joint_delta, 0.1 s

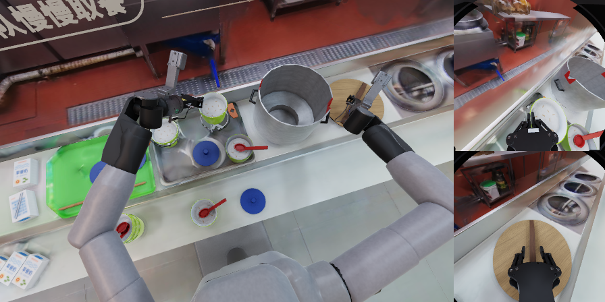R joints -65 101 44 -80 124 4 -48, 495 -681 68, 49 -65 -59, -80 -61 0, 40. L joints -90 17 81 -57 -91 53 -7, 643 -44 166, 41 -59 -69, -69 -70 19, 2. Camera 187 4 845, 32 -11 -94, -31 -95 0

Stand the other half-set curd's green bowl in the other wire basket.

R500500500500500500500501 L500499501501501498499498
